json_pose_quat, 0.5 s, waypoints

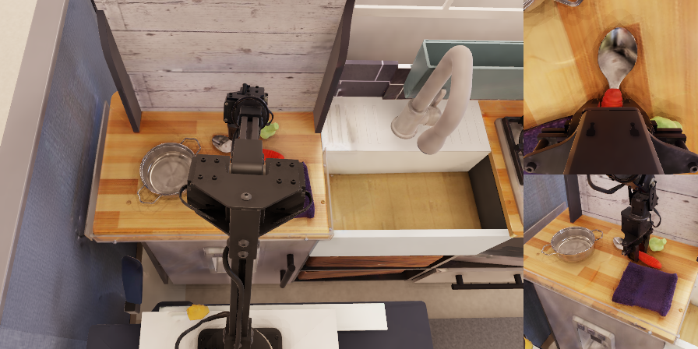R 349 -20 151, 0 -1 -100, 97 -22 0, 20. Camera 0 -3 838, 40 -5 -91, -2 -100 5
{"arm": {"position": [0.349, -0.020, 0.151], "rotation": [0.002, 0.782, 0.623, -0.004], "gripper": 0.020}}

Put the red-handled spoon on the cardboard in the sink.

{"arm": {"position": [0.349, -0.020, 0.174], "rotation": [0.001, 0.785, 0.620, -0.005], "gripper": 0.000}}
